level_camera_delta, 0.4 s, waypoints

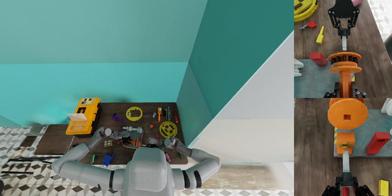R -1 1129 328, -71 70 11, 14 -1 99, 22. L -167 1065 351, 70 71 -8, -13 1 -99, 22. Camera 1192, -1 77 64, 100 1 0

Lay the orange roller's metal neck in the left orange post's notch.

R500500500500500500478 L500506499500500500478
